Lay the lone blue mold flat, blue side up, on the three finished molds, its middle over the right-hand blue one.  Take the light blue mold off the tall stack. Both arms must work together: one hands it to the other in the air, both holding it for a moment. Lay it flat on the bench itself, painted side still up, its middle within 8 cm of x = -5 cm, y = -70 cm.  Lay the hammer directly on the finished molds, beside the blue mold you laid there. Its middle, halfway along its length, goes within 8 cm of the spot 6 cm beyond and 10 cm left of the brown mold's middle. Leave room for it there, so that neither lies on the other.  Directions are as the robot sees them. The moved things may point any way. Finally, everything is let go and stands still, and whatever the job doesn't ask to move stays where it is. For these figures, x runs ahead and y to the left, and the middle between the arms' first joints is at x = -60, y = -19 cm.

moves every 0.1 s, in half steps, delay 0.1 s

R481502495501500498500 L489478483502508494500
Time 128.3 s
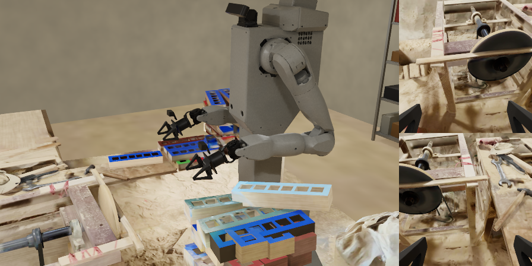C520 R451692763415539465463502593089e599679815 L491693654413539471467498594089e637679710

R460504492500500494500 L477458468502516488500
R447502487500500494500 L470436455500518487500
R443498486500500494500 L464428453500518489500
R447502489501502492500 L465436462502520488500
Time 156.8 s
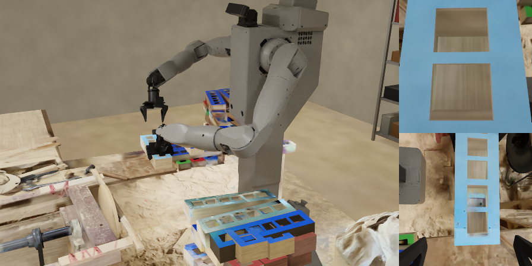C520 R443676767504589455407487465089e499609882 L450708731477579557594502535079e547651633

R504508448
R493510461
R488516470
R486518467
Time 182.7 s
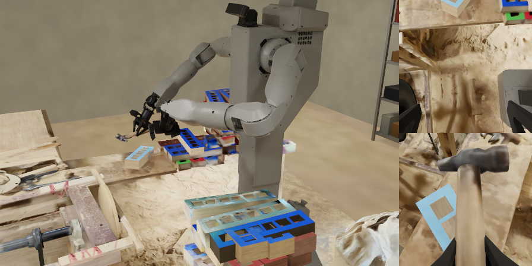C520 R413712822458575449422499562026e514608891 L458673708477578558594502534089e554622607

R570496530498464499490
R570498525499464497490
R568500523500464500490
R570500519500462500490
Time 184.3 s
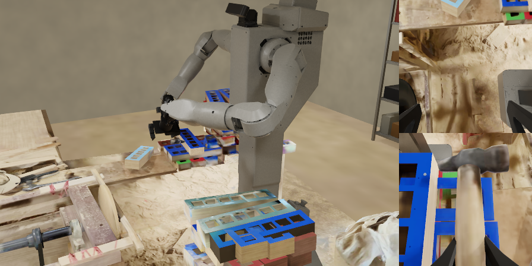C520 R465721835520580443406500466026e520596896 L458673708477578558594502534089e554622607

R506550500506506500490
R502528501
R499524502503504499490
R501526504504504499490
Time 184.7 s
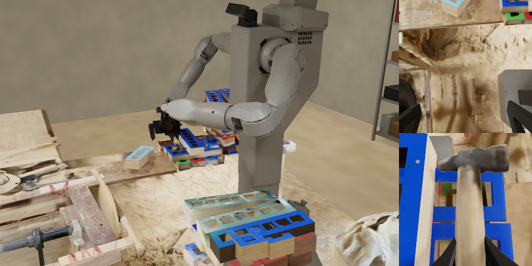C520 R466728834519582446406500467026e519601895 L458673708477578558594502534089e554622607

R501526503
R502522501
R504520499501504498490
R506520502502504501490
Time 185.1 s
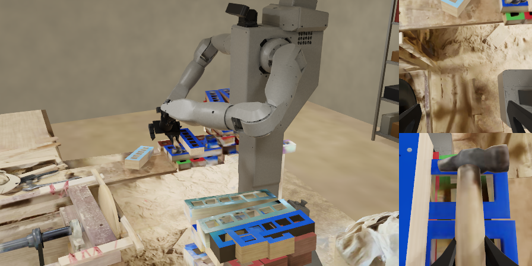C520 R466732835519583448406501467026e519604894 L458673708477578558594502534089e554622607

R503520503
R503522503504504499490
R503518503503506499490
R504516499503506499490e509514499
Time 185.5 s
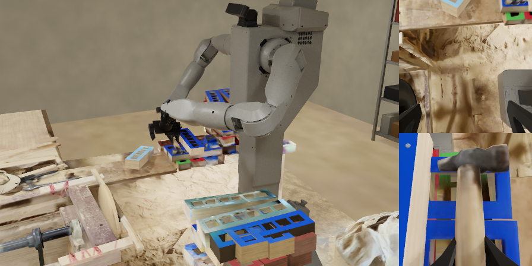C520 R466733835519583448406500466026e519605894 L458673708477578558594502534089e554622607

R503514499503506499490e508514501
R506516500503508499490
R517518506501506496490
R507514505501506498490
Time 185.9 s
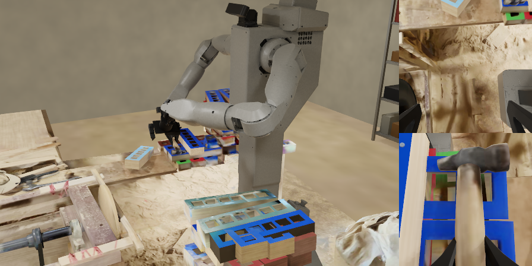C520 R465733834517584448406499467026e520606894 L458673708477578558594502534089e554622607

R504508501
R503504499
R504502501
R503500503
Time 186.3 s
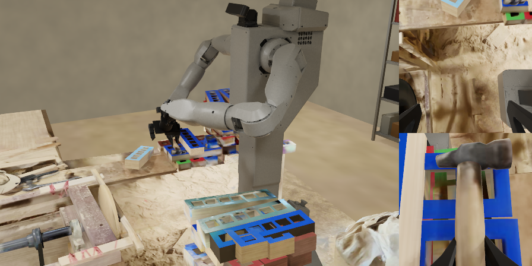C520 R465735835517584448405500469026e520606894 L458673708477578558594502534089e554622607

hold
R502500501500500500514
R502500501500500500513
R500500500500500500511
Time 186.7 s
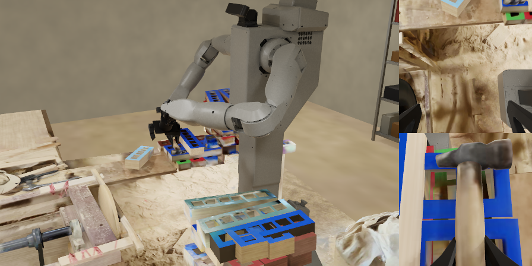C520 R466735835517584448405500469035e520606894 L458673708477578558594502534089e554622607

hold
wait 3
R499478502
R499456502
R499424502502500501508
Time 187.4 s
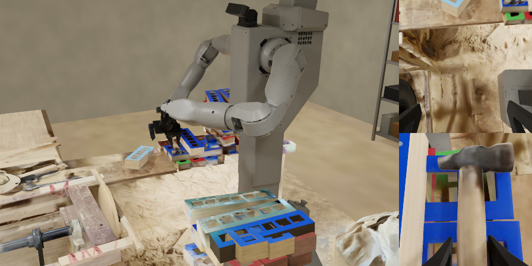C520 R467732833517583447405500469036e520602895 L458673708477578558594502534089e554622607

R495406509502500501508
R485390512502498501540
R474384518502500501540
R465380521502500501534
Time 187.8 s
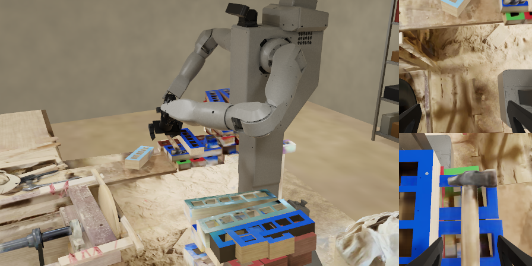C520 R465713835518584448405501469075e520587897 L458673708477578558594502534089e554622607

R456378522501500503515
R469424516501498503506
R489472507
hold
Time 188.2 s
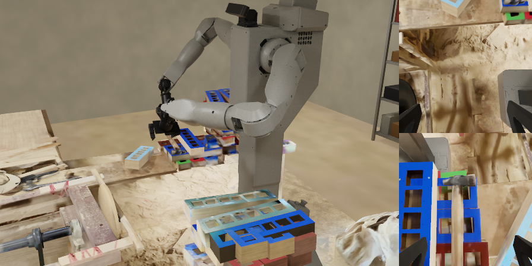C520 R457696838515585449405498469088e521575897 L458673708477578558594502534089e554622607

R512508496
R505502498
hold
hold
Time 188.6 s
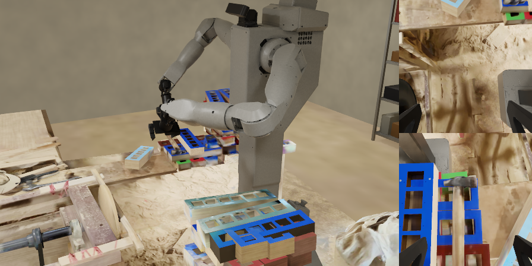C520 R459697838517584448405500469088e521575897 L458673708477578558594502534089e554622607

hold
hold
hold
hold
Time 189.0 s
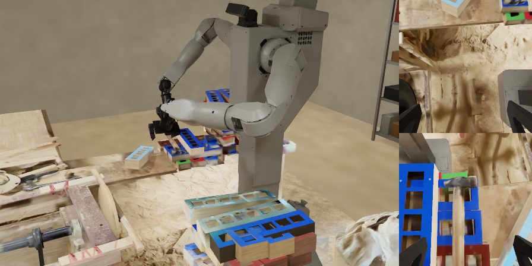C520 R459697838517584448405500469088e521575897 L458673708477578558594502534089e554622607

hold
hold
hold
hold
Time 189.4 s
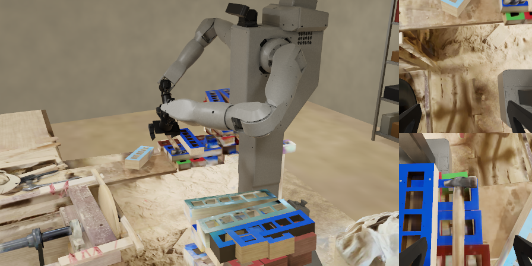C520 R459697838517584448405500469088e521575897 L458673708477578558594502534089e554622607

hold
hold
hold
hold
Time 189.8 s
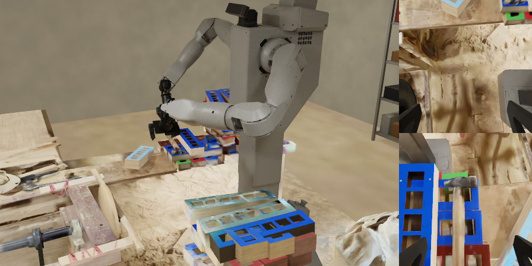C520 R459697838517584448405500469088e521575897 L458673708477578558594502534089e554622607

done
